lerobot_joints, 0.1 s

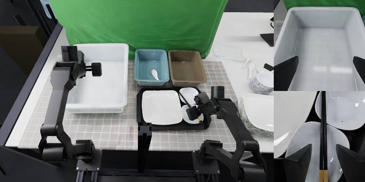R joints -6 59 36 -40 -15 -27, 240 -282 79, 46 21 -87, 41 -91 0, 38. L joints 1 72 81 -50 -1 -1, 354 309 291, 75 3 -66, 4 -100 0, 86. Camera -176 49 863, 57 0 -82, 0 -100 0
{"right_j1.pos": -5.9, "right_j2.pos": 59.0, "right_j3.pos": 35.7, "right_j4.pos": -40.3, "right_j5.pos": -14.6, "right_j6.pos": -26.6, "right_grip.pos": 44, "left_j1.pos": 0.8, "left_j2.pos": 72.1, "left_j3.pos": 80.8, "left_j4.pos": -49.5, "left_j5.pos": -1.2, "left_j6.pos": -0.7, "left_grip.pos": 100}

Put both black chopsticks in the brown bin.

{"right_j1.pos": -5.3, "right_j2.pos": 60.1, "right_j3.pos": 34.7, "right_j4.pos": -38.3, "right_j5.pos": -14.0, "right_j6.pos": -26.3, "right_grip.pos": 44, "left_j1.pos": 0.8, "left_j2.pos": 72.1, "left_j3.pos": 80.8, "left_j4.pos": -49.5, "left_j5.pos": -1.2, "left_j6.pos": -0.7, "left_grip.pos": 100}
